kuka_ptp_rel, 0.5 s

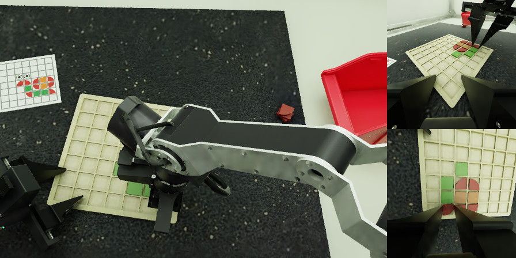R joints 51 110 64 -37 3 -29, 229 -27 19, 10 5 -99, 98 -18 8, 23. L joints -15 99 7 50 31 29, 239 132 14, 47 -66 -58, -83 -55 -5, 53. Camera 9 3 691, 44 -11 -89, -5 -99 10

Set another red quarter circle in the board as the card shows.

R: PTP_REL {A1 0.30, A2 -0.90, A3 -1.39, A4 0.63, A5 -0.28, A6 0.31}
R: GRIP(16.2)
L: PTP_REL {A1 -0.28, A2 0.07, A3 -0.16, A4 0.44, A5 -0.25, A6 -0.17}
L: GRIP(52.4)
